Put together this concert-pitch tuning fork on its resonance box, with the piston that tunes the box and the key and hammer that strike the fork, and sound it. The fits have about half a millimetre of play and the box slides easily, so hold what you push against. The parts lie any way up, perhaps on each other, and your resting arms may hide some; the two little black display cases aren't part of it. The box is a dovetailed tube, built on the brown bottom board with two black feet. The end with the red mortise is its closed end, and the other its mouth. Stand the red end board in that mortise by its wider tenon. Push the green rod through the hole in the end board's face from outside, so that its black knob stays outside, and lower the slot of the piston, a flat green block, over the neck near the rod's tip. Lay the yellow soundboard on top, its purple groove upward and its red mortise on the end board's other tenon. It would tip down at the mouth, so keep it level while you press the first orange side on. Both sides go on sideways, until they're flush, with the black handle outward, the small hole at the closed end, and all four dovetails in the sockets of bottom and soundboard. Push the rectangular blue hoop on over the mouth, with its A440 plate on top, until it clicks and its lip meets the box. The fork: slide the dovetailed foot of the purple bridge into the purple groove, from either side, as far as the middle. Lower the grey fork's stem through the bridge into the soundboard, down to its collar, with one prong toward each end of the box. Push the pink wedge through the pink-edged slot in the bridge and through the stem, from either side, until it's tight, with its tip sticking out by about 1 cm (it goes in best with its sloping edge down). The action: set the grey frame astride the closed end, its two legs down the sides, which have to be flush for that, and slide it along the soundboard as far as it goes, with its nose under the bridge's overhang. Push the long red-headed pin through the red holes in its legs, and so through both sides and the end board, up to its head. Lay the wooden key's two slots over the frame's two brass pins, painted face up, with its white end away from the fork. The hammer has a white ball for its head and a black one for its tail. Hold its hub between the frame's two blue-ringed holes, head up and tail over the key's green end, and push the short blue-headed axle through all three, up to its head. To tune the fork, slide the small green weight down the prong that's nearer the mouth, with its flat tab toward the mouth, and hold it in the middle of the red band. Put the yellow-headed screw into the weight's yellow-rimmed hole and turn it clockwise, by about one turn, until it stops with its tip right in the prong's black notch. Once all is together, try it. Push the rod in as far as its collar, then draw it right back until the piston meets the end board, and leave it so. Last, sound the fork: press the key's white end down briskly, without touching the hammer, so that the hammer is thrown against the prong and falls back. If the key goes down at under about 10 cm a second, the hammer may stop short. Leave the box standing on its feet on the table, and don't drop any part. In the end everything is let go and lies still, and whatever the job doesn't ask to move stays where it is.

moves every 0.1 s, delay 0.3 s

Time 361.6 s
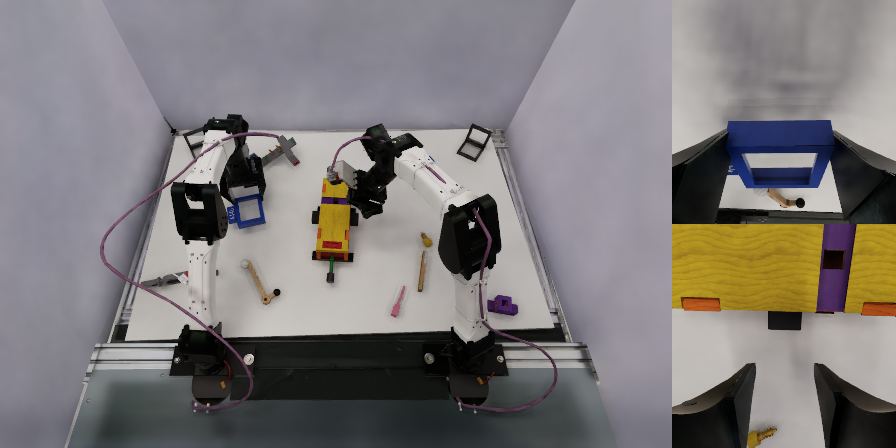C559 R516715392454589503502498600049 L434734413500600501597500522078

L500493499
L500494500
L500496500
L500496500
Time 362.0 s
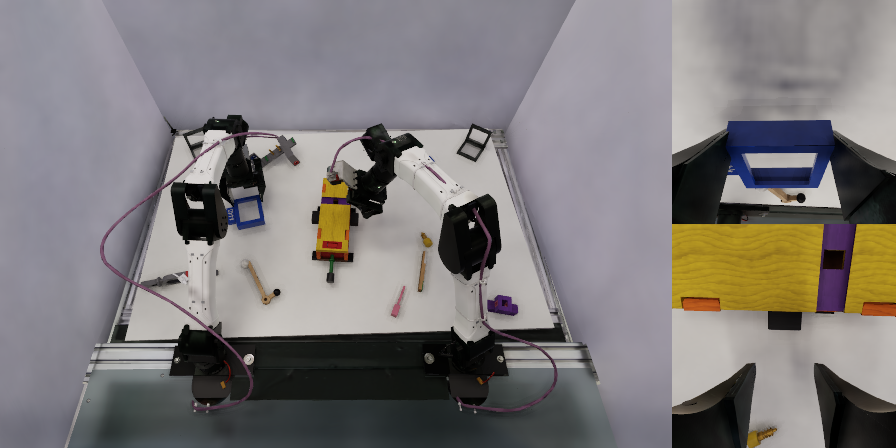C559 R516715392454589503502498600049 L433733412500600499597500522078

L500496501
L500497501
L500497501
L500497501
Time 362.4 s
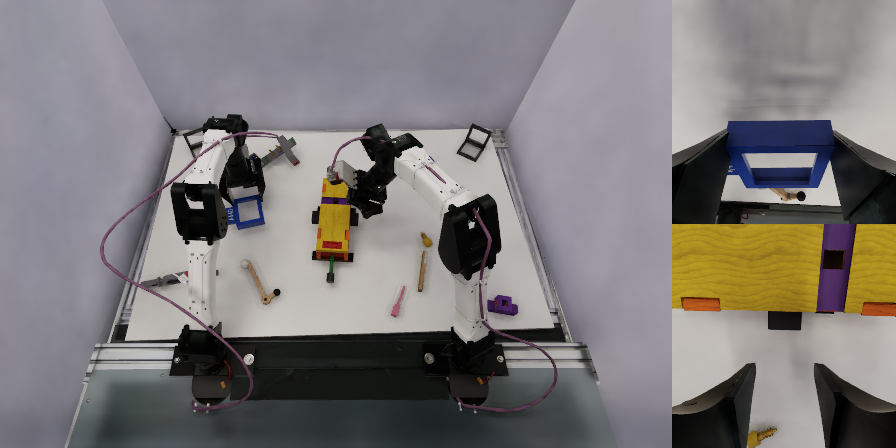C559 R516715392454589503502498600049 L433733412500600499597500522078

L500497501
L500497501
L500497501
L500497501
L500498501
L500497501
L500498501
R494495498506495499483 L505496495499493497490
R488491496512490497483 L510495490497487494490
R484486494517486495487 L515493484495481491490
R479480493522483495500 L519494479493476490490
R479473494525483496500 L519495478492474490490
R481470497527483496500 L519496479492472490490
